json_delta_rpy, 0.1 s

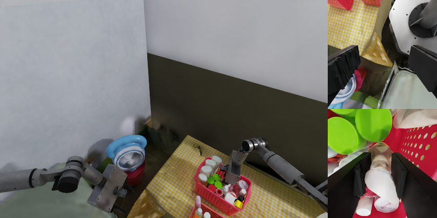R 504 -348 134, 2 5 -100, 91 -40 0, 29. L 354 153 258, -2 -42 -91, -94 31 -12, 72. Base. Camera 82 -1 972, 78 -1 -63, -1 -100 0

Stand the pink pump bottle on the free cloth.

{"right": {"position": {"x": -1.2, "y": 0.3, "z": 15.4}, "rotation": {"roll": -0.1, "pitch": 0.2, "yaw": 0.0}, "grip": 0.21}}
